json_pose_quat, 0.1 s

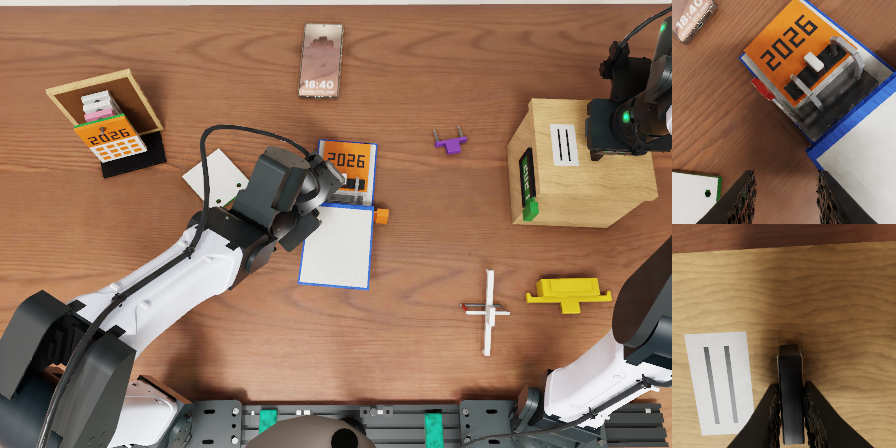R 386 -358 164, 25 -1 -97, -4 -100 0, 12. L 324 77 100, 56 -23 -80, -69 -66 -29, 31. Camera 3 20 883, 34 0 -94, 0 -100 0
{"right": {"position": [0.386, -0.358, 0.164], "rotation": [0.002, 0.992, -0.020, 0.128], "gripper": 0.012}, "left": {"position": [0.324, 0.077, 0.100], "rotation": [0.016, -0.855, 0.409, -0.318], "gripper": 0.031}}

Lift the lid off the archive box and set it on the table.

{"right": {"gripper": 0.000}, "left": {"position": [0.341, 0.073, 0.096], "rotation": [0.029, -0.910, 0.309, -0.275], "gripper": 0.030}}
